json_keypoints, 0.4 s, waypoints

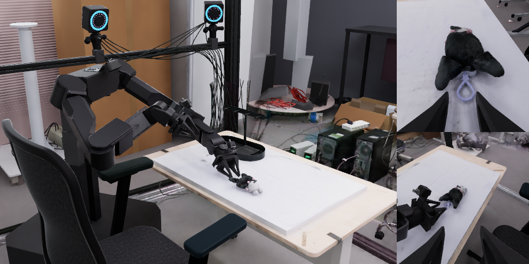R 527 -153 218, 86 6 -51, 7 -100 0, 45. L 666 -59 23, 65 -53 -54, -63 -78 0, 35. Camera 1049 -1623 797, -31 89 -34, 95 33 0
{"right": {"points": [423.8, -160.0, 278.6, 524.5, -120.3, 217.4, 529.2, -185.2, 217.7]}, "left": {"points": [587.2, 5.0, 87.3, 648.4, -80.0, 22.7, 683.1, -37.3, 22.8]}}

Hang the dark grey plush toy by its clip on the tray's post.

{"right": {"points": [423.8, -159.8, 278.6, 524.5, -119.6, 217.4, 529.2, -185.7, 217.7]}, "left": {"points": [594.7, -1.8, 78.2, 655.6, -87.1, 13.7, 690.0, -45.1, 13.4]}}
